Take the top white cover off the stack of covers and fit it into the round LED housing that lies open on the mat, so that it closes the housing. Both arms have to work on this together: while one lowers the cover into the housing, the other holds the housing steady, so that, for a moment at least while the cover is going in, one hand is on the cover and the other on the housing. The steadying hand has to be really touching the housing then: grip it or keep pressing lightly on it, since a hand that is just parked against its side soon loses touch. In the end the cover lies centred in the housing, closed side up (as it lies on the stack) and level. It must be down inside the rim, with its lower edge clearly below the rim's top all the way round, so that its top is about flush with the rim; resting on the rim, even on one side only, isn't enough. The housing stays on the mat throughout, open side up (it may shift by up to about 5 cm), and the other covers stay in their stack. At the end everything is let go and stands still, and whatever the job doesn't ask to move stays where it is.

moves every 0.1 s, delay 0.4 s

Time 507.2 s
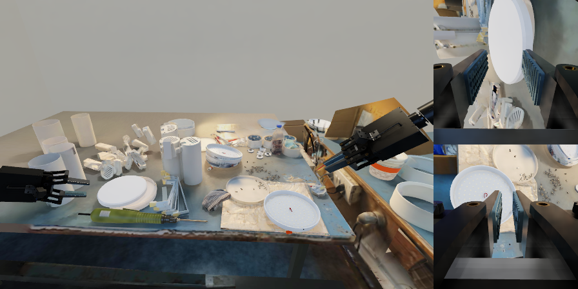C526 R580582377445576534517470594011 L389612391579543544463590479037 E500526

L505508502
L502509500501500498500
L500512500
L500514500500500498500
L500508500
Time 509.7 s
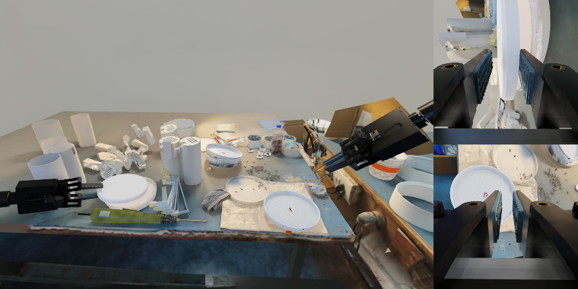C526 R580582377445576534517470594011 L398615395586521546482598490023 E500526

L500500500500500500485
L500491500
L500483500
L506467492
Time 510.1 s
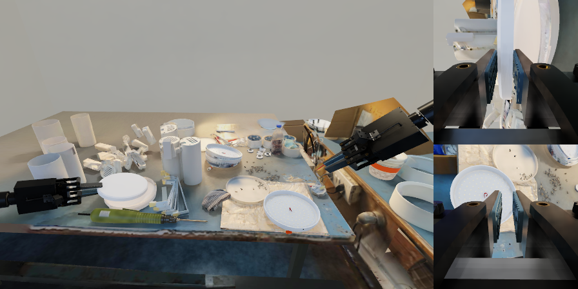C526 R580582377445576534517470594011 L398615395586520546483598490015 E500526

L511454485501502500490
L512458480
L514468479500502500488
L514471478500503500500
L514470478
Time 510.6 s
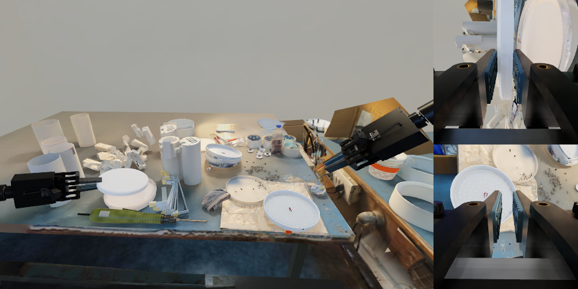C526 R580582377445576534517470594011 L402602392587519545483598491012 E500526

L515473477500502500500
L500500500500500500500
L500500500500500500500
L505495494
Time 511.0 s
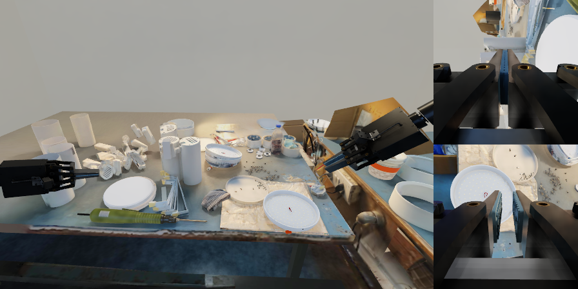C526 R580582377445576534517470594011 L408589383589519542483598491000 E500526

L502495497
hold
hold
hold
